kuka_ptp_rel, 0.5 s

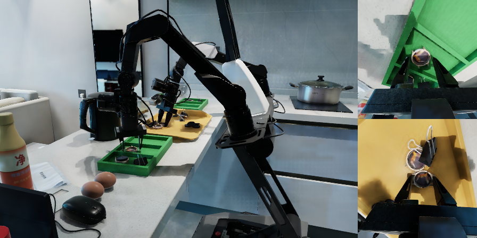R joints 43 148 -110 19 -3 -25, 378 50 17, 16 32 -93, 90 -44 0, 45. L joints 17 120 -57 7 -12 65, 332 400 28, 9 -14 -99, -77 -64 2, 52. Camera -152 1132 389, 37 -89 -28, -92 -38 0

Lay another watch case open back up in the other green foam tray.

R: PTP_REL {A1 0.17, A2 -0.42, A3 -0.27, A4 0.80, A5 -0.16, A6 0.19}
R: GRIP(33.3)
L: PTP_REL {A1 -0.07, A2 -0.49, A3 -0.12, A4 0.56, A5 0.02, A6 -0.07}
L: GRIP(51.0)
